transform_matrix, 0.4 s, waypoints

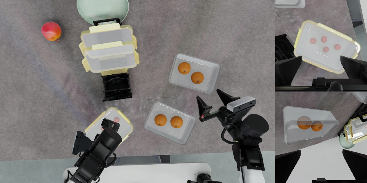R 396 -274 155, 73 38 -56, -18 91 38, 92. L 254 106 141, 7 0 -100, -91 40 -7, 92. Camera 447 -16 856, -4 0 -100, -3 -100 0
right matrix: -0.657 -0.181 0.732 0.396 0.176 0.907 0.383 -0.274 -0.733 0.380 -0.564 0.155; gripper: 0.092
left matrix: -0.400 -0.914 0.070 0.254 -0.916 0.401 -0.003 0.106 -0.025 -0.065 -0.998 0.141; gripper: 0.092

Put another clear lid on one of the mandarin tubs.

right matrix: -0.637 -0.486 0.598 0.456 0.042 0.753 0.657 -0.171 -0.770 0.444 -0.459 0.151
left matrix: -0.692 -0.693 0.201 0.250 -0.716 0.694 -0.071 0.199 -0.091 -0.193 -0.977 0.170
